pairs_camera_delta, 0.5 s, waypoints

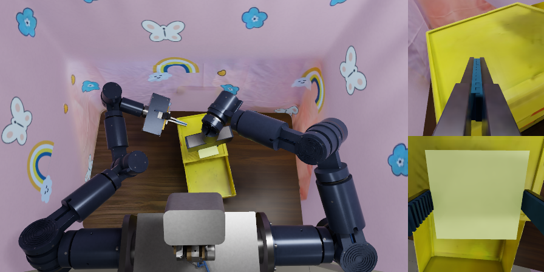R 12 42 1036, -4 25 97, 96 -25 10, 76. L -86 -50 1108, 90 28 32, -23 95 -20, 0. Camera 1257, 1 -36 -93

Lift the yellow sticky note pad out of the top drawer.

R: position x=-2 y=-12 z=+43 rotation rx=-0.4 ry=+3.2 rz=+8.4 grip=-5 | L: rotation rx=+0.0 ry=-0.9 rz=+0.3
